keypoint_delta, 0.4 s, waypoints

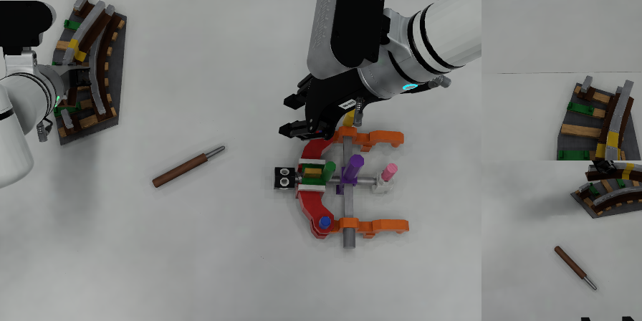R 62 581 277, -50 86 8, 17 1 98, 31. L -249 689 400, -8 78 62, 100 7 4, 10. Camera 790, 0 93 35, 100 0 0

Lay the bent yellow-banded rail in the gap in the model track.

R500500500499500496501500505 L484517508476488512496491507
